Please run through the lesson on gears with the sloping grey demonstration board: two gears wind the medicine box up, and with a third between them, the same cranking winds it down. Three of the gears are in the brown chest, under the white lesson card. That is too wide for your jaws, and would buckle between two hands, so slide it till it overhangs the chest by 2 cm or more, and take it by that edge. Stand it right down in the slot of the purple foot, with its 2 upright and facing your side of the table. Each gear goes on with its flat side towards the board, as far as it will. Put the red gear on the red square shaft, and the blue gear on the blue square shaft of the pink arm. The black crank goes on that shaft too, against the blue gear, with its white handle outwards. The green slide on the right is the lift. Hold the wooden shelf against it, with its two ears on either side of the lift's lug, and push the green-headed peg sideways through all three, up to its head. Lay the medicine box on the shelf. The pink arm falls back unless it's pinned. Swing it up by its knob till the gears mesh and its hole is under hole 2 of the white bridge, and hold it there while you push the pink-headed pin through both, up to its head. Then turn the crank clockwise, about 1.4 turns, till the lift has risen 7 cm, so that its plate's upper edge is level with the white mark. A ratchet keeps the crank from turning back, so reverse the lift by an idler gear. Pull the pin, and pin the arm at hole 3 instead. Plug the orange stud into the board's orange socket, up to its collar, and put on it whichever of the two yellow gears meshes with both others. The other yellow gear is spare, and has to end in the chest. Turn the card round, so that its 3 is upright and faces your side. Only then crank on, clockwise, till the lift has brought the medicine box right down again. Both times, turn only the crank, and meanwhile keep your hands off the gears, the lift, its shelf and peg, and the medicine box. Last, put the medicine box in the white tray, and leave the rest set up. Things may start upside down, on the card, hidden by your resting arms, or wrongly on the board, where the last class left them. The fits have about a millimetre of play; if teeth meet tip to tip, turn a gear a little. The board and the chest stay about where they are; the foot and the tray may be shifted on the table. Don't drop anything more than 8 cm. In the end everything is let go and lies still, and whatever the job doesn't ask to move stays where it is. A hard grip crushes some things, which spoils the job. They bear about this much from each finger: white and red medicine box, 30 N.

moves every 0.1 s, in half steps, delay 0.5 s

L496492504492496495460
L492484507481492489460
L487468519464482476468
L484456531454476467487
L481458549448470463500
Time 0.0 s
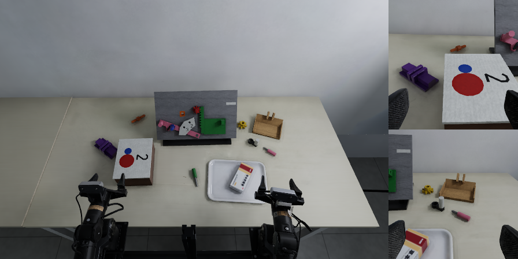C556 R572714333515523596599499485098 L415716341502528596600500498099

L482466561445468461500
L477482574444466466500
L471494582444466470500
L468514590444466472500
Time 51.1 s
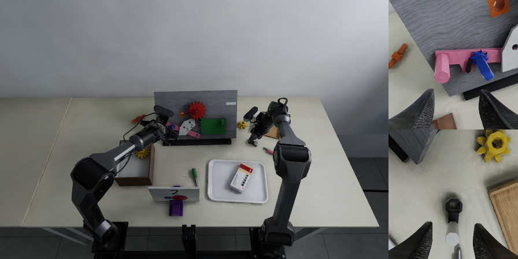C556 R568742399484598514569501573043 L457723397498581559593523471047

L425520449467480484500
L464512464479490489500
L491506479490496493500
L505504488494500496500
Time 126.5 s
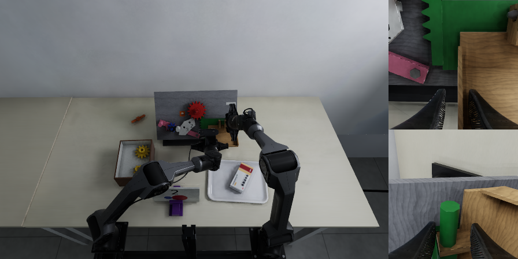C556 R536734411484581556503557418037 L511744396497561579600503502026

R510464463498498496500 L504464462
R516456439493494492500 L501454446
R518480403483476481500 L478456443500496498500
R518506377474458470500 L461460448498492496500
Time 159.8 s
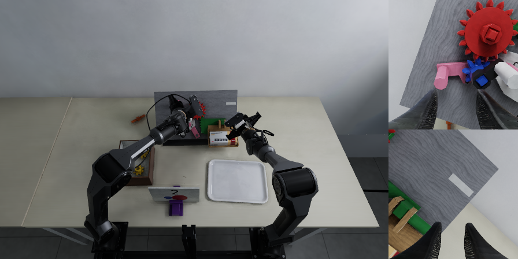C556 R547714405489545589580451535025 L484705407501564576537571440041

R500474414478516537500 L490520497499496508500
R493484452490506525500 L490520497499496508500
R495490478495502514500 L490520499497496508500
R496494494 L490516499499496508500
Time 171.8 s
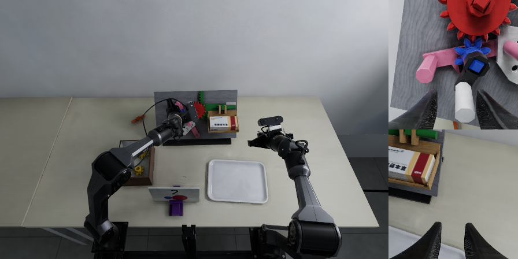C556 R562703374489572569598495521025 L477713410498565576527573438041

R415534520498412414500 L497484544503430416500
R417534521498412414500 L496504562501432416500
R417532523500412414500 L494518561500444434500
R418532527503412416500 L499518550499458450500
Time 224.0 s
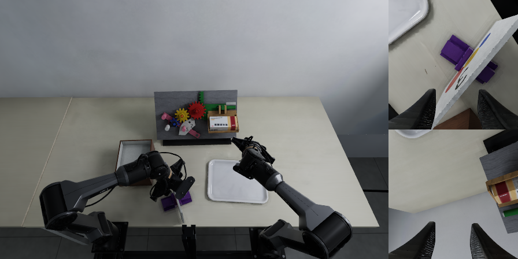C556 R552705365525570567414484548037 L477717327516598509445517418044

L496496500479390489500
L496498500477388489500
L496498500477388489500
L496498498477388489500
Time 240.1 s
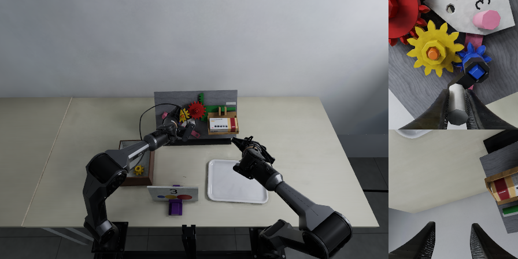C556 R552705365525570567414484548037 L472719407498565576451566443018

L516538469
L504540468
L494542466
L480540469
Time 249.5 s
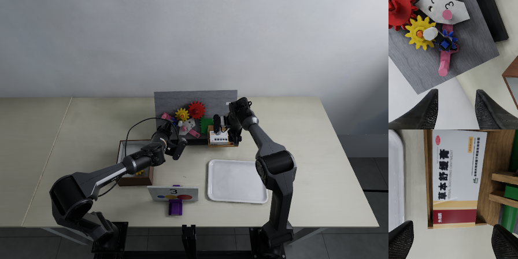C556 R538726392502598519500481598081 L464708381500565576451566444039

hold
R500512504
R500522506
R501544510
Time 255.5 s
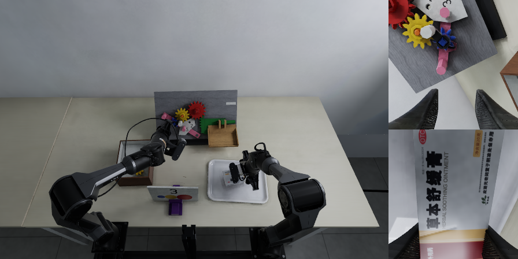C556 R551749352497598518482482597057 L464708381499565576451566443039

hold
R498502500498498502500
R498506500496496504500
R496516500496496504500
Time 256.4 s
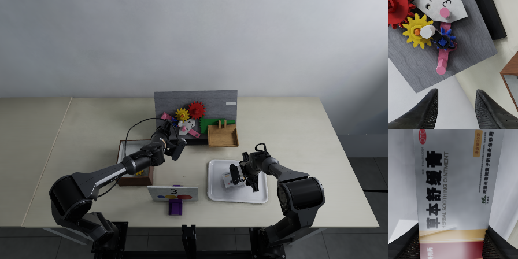C556 R551752351496599515481485597057 L464708381499565576451566443039

R500508500
hold
hold
hold
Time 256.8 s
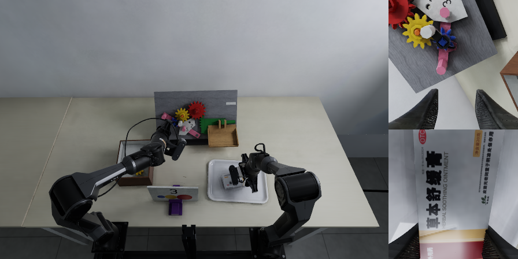C556 R550756351494599513481486597057 L464708381499565576451566443039

hold
R500502500500498500526
R500502500500500500526
R500500500500500500516
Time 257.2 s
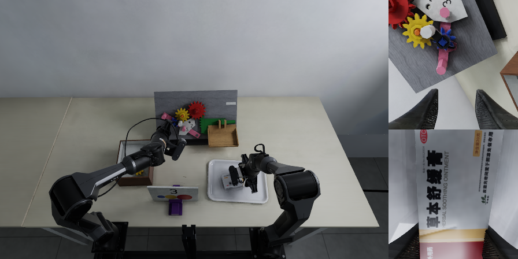C556 R550756351494599514481485597056 L464708381499565576451566443039

hold
hold
hold
hold
R502488498
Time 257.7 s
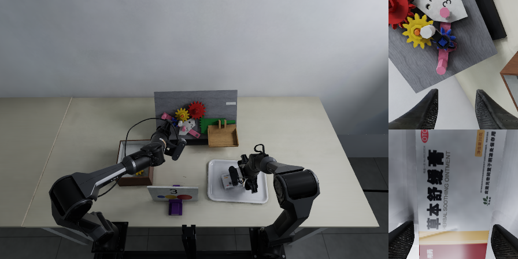C556 R550757351494599514481485597081 L464708381499565576451566443039

R502478494
R501448492
R503422490
R503398492
R504386496
R504402500
R504422500
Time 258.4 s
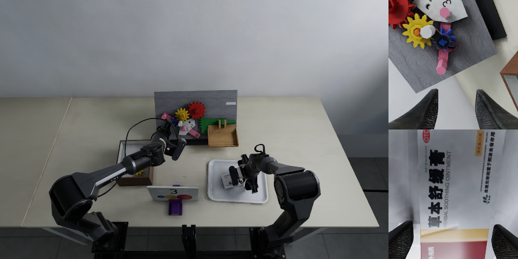C556 R550756351494599514481485597082 L464708381499565576451566443039

R504454500
R504474502
R504486504
R504488506
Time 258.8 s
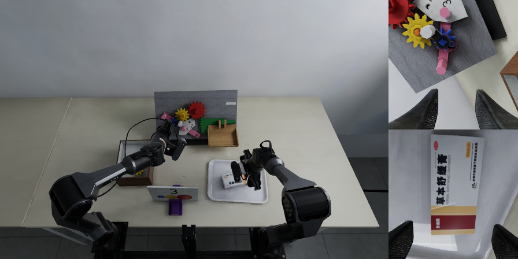C556 R550741349493599514481485597082 L464708381499565576451566443039

R504488506
R504488506
R502490504
R502494504
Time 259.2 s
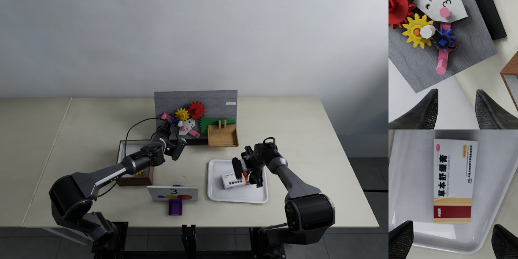C556 R550735349493599513481486597082 L464708381499565576451566443039

hold
hold
hold
hold
hold
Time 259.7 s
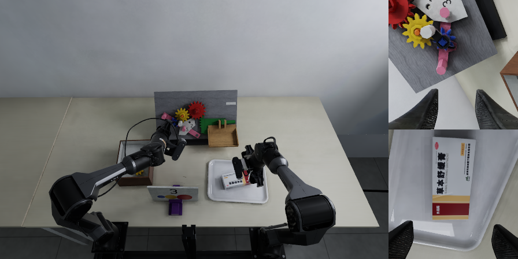C556 R551734349493599514481485597082 L464708381499565576451566443039

hold
hold
hold
hold
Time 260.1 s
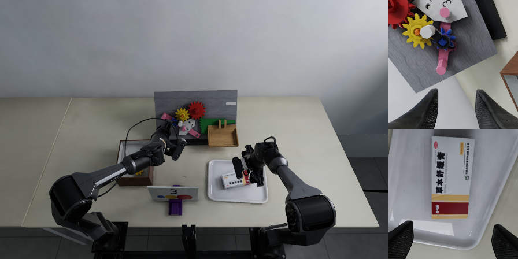C556 R551734350494599514481485597082 L464708381499565576451566443039

hold
hold
hold
hold
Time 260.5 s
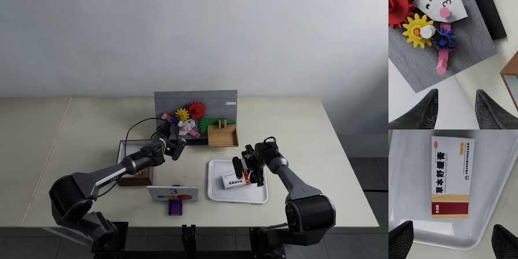C556 R551734350494599514481485597082 L464708381499565576451566443039

hold
hold
hold
hold
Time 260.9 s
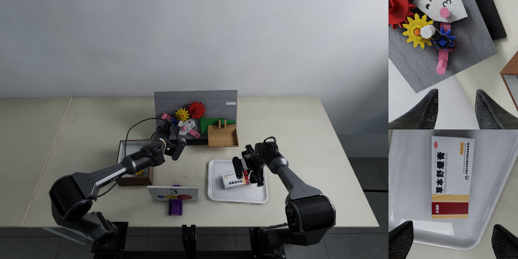C556 R551734350494599514481485597082 L464708381499565576451566443039

done
